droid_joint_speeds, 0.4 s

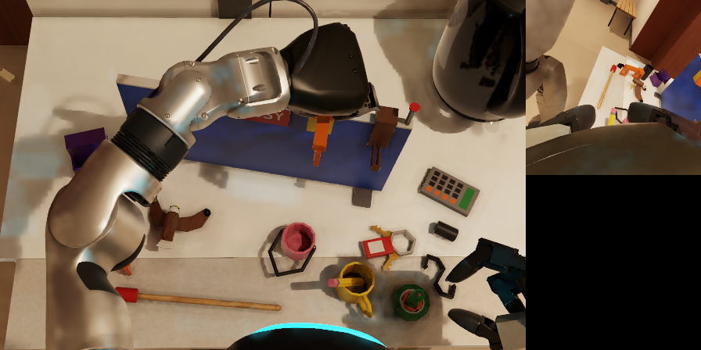R joints 18 -28 -28 -19 10 -13 43, 200 -171 187, -6 95 -32, 88 20 44, 29, tips -30 65 127, -27 101 122, -56 44 54. L joints -82 30 -55 38 30 -37 -16, 379 -17 237, 26 -1 -97, 13 -99 5, 13, tips 6 77 128, 2 96 132, 43 41 59. Camera 16 30 871, 40 2 -92, 10 -100 2

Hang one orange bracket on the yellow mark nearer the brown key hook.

[0.00, 0.00, 0.00, 0.00, 0.00, 0.00, 0.00, 0.71, 0.000, 0.000, 0.000, 0.000, 0.000, 0.000, 0.000, 0.000, 0.000, 0.09, -0.02, -0.04, -0.03, 0.09, 0.04, 0.11, 1.00, 0.000, 0.000, 0.000, 0.000, 0.000, 0.000, 0.000, 0.000, 0.000]
